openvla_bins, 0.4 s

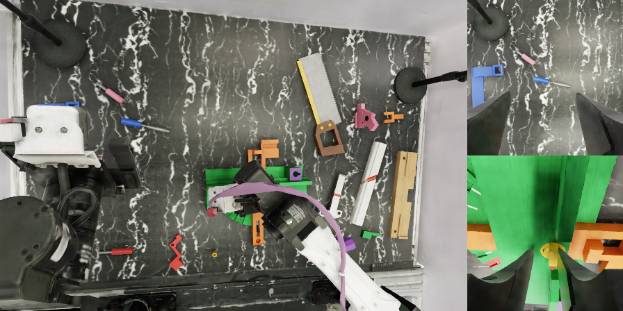R 62 90 703, -32 -2 95, -6 -100 -4, 27. L -195 -23 384, -9 -85 51, 98 1 17, 71. Camera 723, 18 6 -98

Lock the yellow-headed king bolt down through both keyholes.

134 128 108 129 128 128 76 128 128 128 128 128 128 201
